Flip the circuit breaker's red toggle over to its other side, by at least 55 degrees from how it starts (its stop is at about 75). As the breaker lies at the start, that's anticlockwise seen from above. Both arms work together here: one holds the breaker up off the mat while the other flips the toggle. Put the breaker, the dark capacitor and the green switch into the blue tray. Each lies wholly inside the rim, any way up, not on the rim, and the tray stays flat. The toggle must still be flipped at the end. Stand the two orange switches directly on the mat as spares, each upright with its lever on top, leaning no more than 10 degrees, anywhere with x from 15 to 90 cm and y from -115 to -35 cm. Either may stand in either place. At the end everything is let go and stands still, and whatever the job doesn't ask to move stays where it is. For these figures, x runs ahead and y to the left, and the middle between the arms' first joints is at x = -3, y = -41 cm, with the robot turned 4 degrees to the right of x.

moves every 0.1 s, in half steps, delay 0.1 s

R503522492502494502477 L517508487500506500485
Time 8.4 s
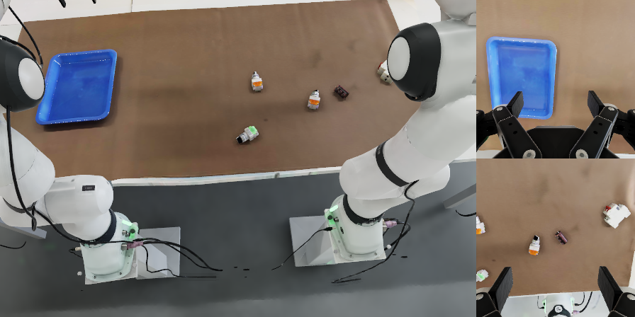C564 R579651459503600494600497501088e585602346 L373667462501600507599498513088e382604338

R505542486504490504477 L536518476500510500485
R508568476508484507477 L555528460500516502486
R511584465509480509492 L568532449500522502500
R510588451511476509500 L573532437502524502500
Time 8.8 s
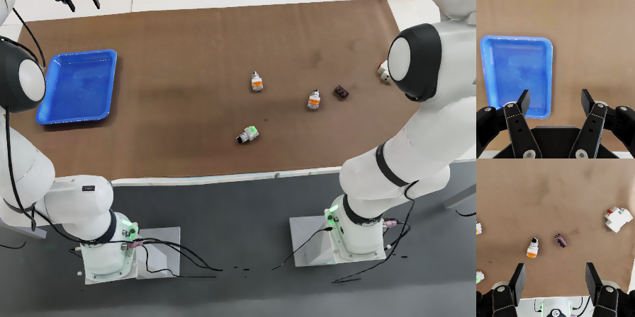C564 R580659460503600495600497506065e586602344 L380671460501600505600498508073e383604336

R508588440513476511500 L571530433502526502500
R506586438515476513500 L569530429504526502500
R504586438515476513500 L567530429504526502500
R506586440515476513500 L567532431504524502500
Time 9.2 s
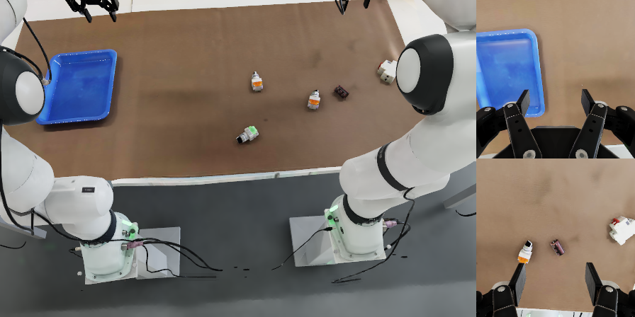C564 R582675455500600500598500519065e587600335 L392677451501600504600500495073e385602329

R504586442515476511500 L567532431502524502500
R504586444515476511500 L569532433502524500500
R504586446515476511500 L569532435502526500500
R502584446517476511500 L569532437504526500500
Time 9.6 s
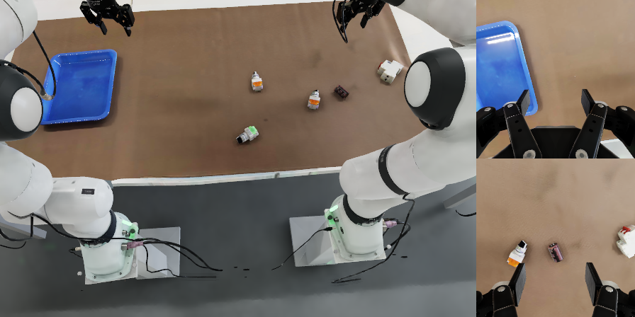C564 R583688450497600504596501528065e588600328 L402682444500600503599501485073e387601324

R502582448517476511500 L569532435504524498500
R502580448517476511500 L569532435502524498500
R500580448517476511500 L569530435502524498500
R500578450517476509500 L569530435502524498500
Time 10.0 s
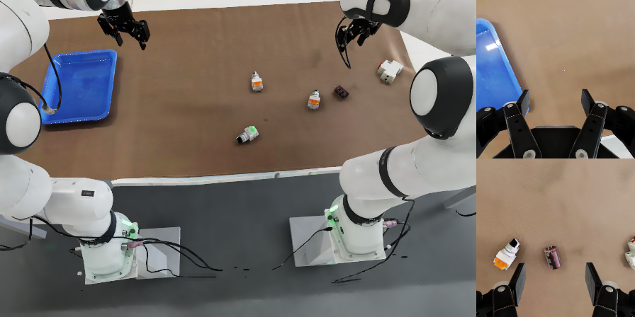C564 R585702445494599509592502539065e589600324 L413688436499600502597501474073e388601319

R498578450517476509500 L571530437502524498500
R495578452517476509500 L569530437502524498500
R493576451517476509500 L569530437504524498500
R493568455517478509500 L569530437504524498500
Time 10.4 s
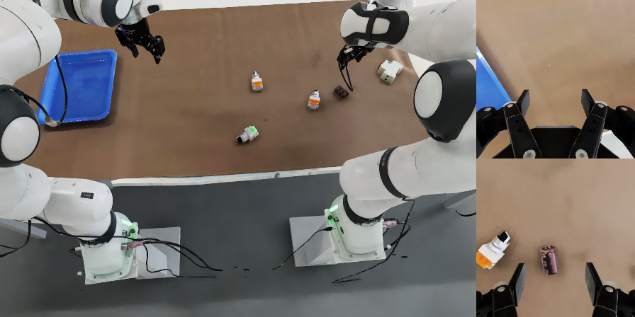C564 R587716439490599514587501550065e590600323 L424694429499600502593502463073e389600316

R491560461518480507500 L567530437502526496500
R490542469514484507500 L567528437502526496500
R490528477512488507500 L566528439502524496500
R489510485510492507500 L566528441502524498500
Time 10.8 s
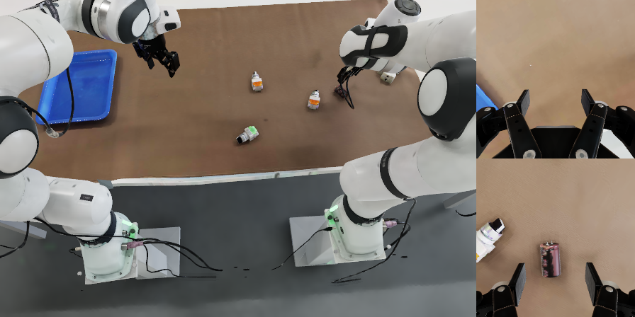C564 R588725435488598518583500556065e592600323 L435699421499600501588501452073e390600313

R488500493508496505500 L566530441502524498500
R486494495508496505500 L566530441502524498500
R486492497506498504500 L566530441502524496500
R486492497506498504500 L566530443502524496500
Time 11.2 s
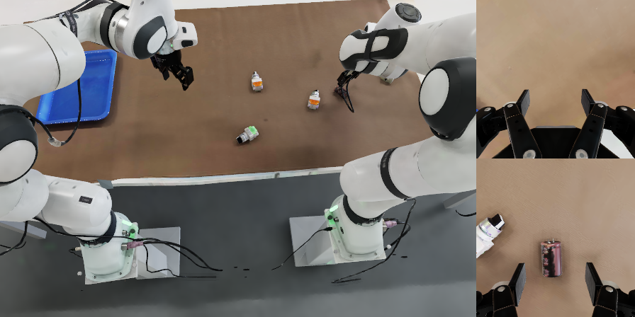C564 R588726434487597519582500557065e592600323 L447705412499600501581502441073e391600312

R488492497506498504500 L568530445502524496500
R488492495506498504500 L568532445500524498500
R492492493 L570534445500524498500
R496492494 L572538447498524496500
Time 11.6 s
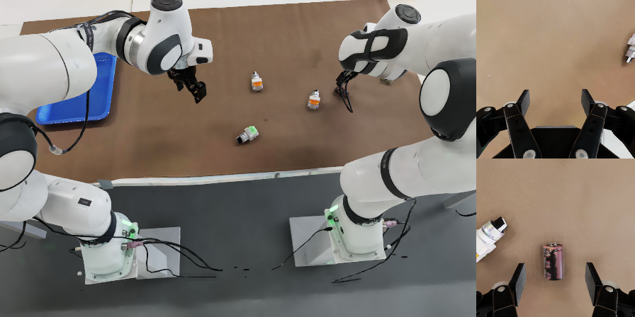C564 R587726434486597520582500558065e592600322 L457710403499600502574502432073e393601312

R498494496 L574540449498524496500
R500496498 L574542451498524496500
L576542451498524496500
L571540455498524498500
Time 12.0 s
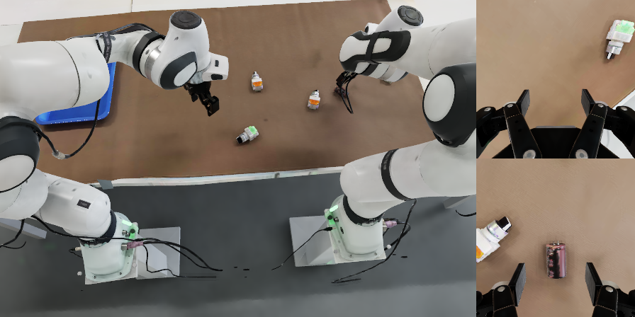C564 R586725433485597521581500558065e593600320 L468715395499600501566501425073e395601314

L563534460498522498500
L552528470498518498500
L535518484500514498500
L529514490500512500500
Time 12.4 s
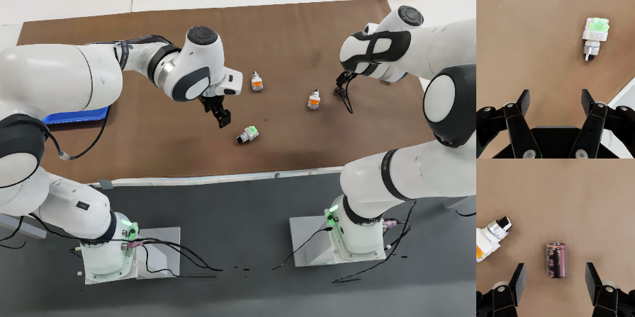C564 R586725433485596521581500558065e593600320 L475719390500600500560500420073e396601316

L526510494500512500500
L528510494502512500500
L528510496502510500500
L526510498502510500500
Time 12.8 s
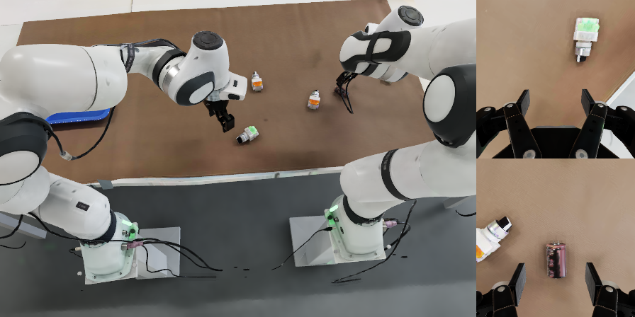C564 R586725433485596521581500558065e593600320 L478721388500600499558499418073e397601317

L524508498502508500500
L522508498502508500500
L522508498502508500500
L518506501502506500500
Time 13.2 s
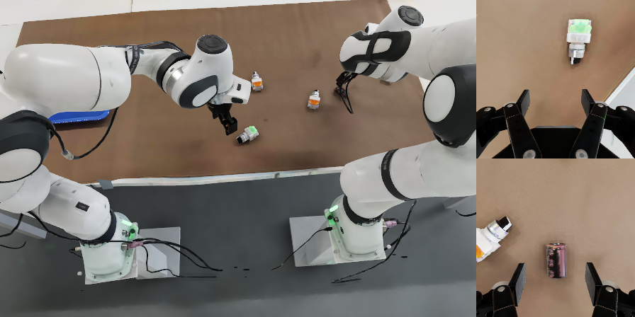C564 R586725433485596521581500558065e593600320 L480722386500600499555499417073e398602319

L516502505502506500500
L512500507
L509500509
L510500507
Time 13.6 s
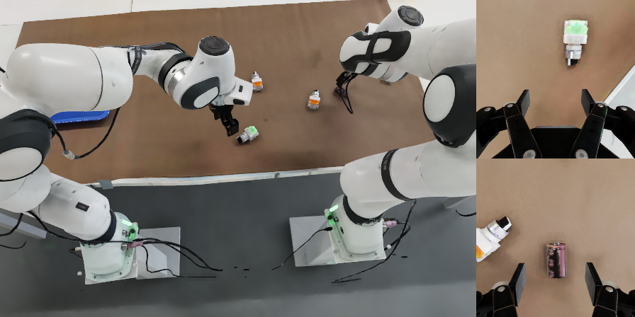C564 R587725433485597521581500558065e593600320 L481723386500600499555499416073e398602319

L508500507
L508500507
R500500504 L506502504
R500498504 L504502502
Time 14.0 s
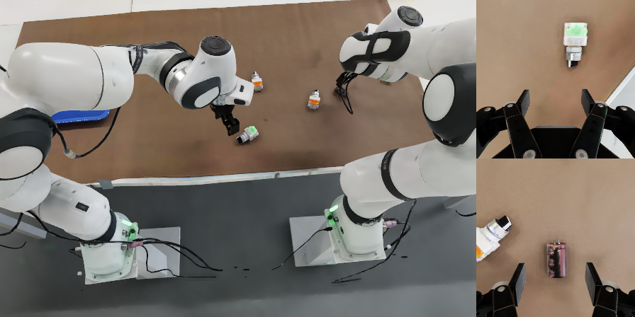C564 R587725433485597521581500558065e593600320 L481723387500600500553500415073e399602320

R500498504
hold
hold
hold
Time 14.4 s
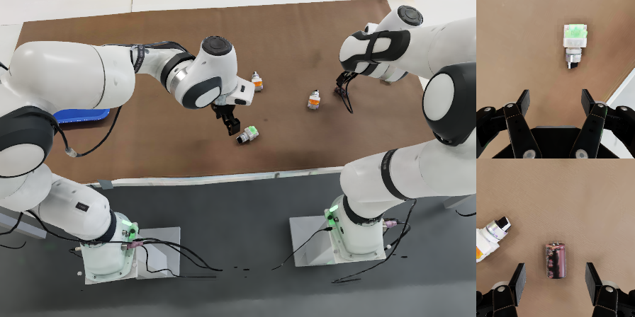C564 R587725434485597521582500558065e593600321 L482723387500600500553499415073e399602321

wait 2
R498518500 L518504501
R498538500 L538508505
R500558500 L564518508
R502572498 L582526510
R502572494 L589542510496494500500
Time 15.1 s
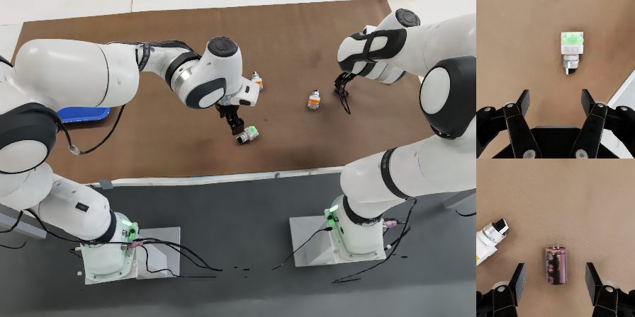C564 R586731435484596521582501558065e592600326 L487723387500600502551502414073e401603325

R502562494 L589552510496494500500
R502546494 L574566509496494500500
R502534494 L558572508496494500500
R502518494 L536568507496494500500
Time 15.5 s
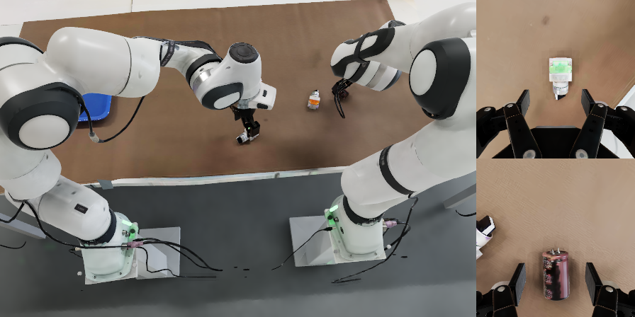C564 R586740434485597520582501558065e591600334 L499733388500600501552501415073e407608337

R502508494 L520560507498494500500
R502502496 L507544509
R500498496 L502532506
R500498496 L500516506
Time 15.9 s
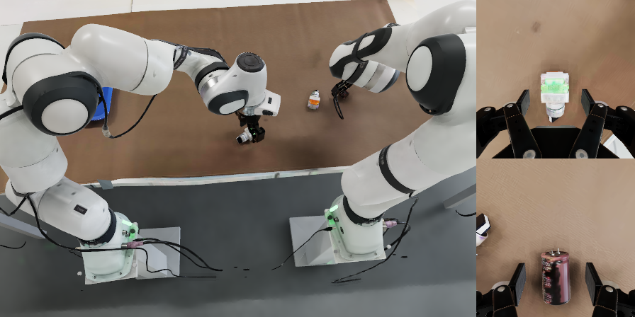C564 R586740435485597520582500558065e590600336 L501740389500600500552499415073e410611343

R500498494 L500506506
R500500494 L500502506
R500500494 L500500506
R498498494500500500460 L498500506500496500460
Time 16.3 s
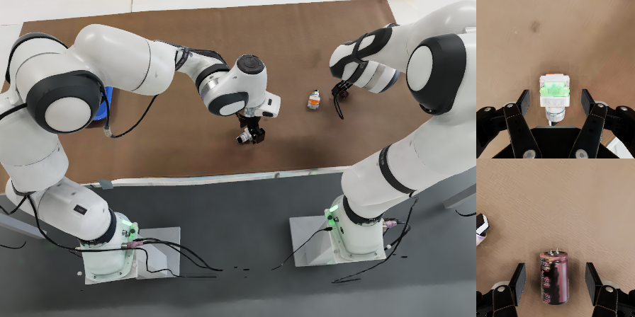C564 R587741434485597521582500558065e590600336 L501741389500600500552500415073e411612344

R498498496500500500460 L498500504500496500460
R498496498500500500460 L498500504500496500460
R498496498500500500460 L500500502500496500460
R498496498500500500467 L500500500500498500460
